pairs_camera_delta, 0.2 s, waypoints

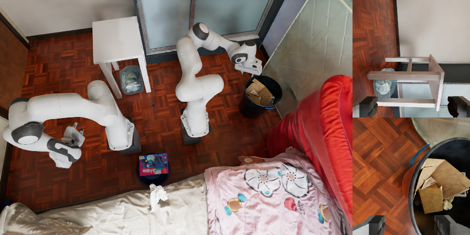R 556 -337 1522, 23 56 80, 79 37 -49, 53. L -677 68 1358, 13 -87 47, 1 -47 -88, 77. Camera 1188, 0 -43 -90

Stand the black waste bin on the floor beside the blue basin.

R: position x=+9 y=+22 z=+33 rotation rx=-0.1 ry=+0.4 rz=-0.1 grip=+3 | L: position x=+0 y=+1 z=+0 rotation rx=-0.1 ry=+0.6 rz=+0.0 grip=+1
